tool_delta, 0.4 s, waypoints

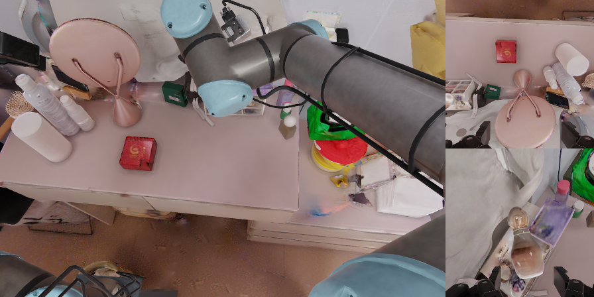R -15 572 485, 16 91 38, 51 25 -82, 67. L -336 339 317, 5 88 47, -100 1 8, 88. Camera 771, -3 90 43, 100 3 0

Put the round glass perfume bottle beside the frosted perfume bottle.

R503502568499500497501
